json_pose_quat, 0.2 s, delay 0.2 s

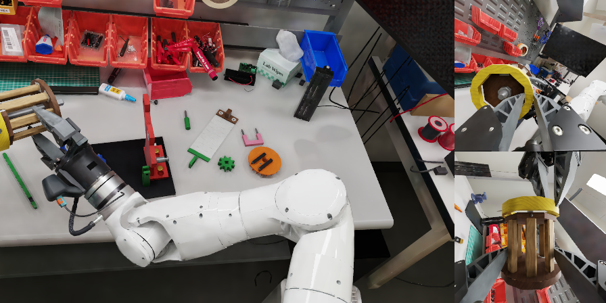R 453 232 267, 54 77 33, -10 -33 94, 70. L 384 279 306, 66 -73 -18, -60 -65 46, 14. Camera -15 -8 858, 60 -15 -79, 0 -98 18
{"right": {"position": [0.453, 0.232, 0.267], "rotation": [0.205, 0.201, 0.544, 0.789], "gripper": 0.070}, "left": {"position": [0.384, 0.279, 0.306], "rotation": [0.394, 0.755, -0.135, 0.506], "gripper": 0.014}}

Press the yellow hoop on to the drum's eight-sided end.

{"right": {"gripper": 0.029}, "left": {"position": [0.387, 0.276, 0.305], "rotation": [0.394, 0.756, -0.135, 0.506], "gripper": 0.000}}
